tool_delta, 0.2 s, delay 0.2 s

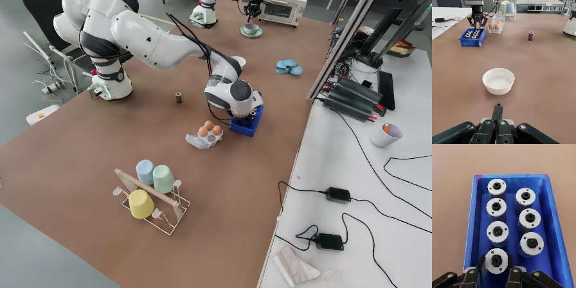R 168 719 668, 19 86 47, 93 0 -37, 30. L 254 567 1427, -32 50 -81, -93 0 37, 0. Camera 769, 5 82 58, 100 -6 0

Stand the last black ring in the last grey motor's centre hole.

R499499500500499500515 L500500500500500500501
